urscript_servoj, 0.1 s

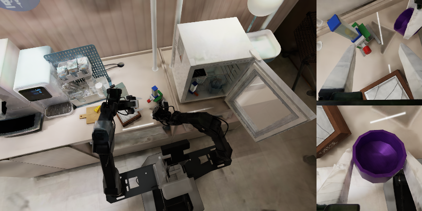R joints 48 121 -76 10 -17 60, 354 -11 110, 55 24 -80, -21 -89 -40, 61. L joints -17 121 -103 36 -49 81, 404 74 237, 13 -81 -57, -89 16 -44, 59. Camera -51 93 1136, 41 -12 -90, -28 -96 0
servoj([0.8384, 2.1113, -1.3226, 0.1666, -0.3043, 1.0420]) # right
rq_move(97) # right
servoj([-0.2939, 2.1181, -1.7917, 0.6264, -0.8636, 1.4094]) # left
rq_move(102) # left

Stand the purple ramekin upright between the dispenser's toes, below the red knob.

servoj([0.9094, 2.2210, -1.3279, 0.0903, -0.5757, 1.0168]) # right
rq_move(129) # right
servoj([-0.2823, 2.1244, -1.6756, 0.3654, -0.8737, 1.0985]) # left
rq_move(121) # left
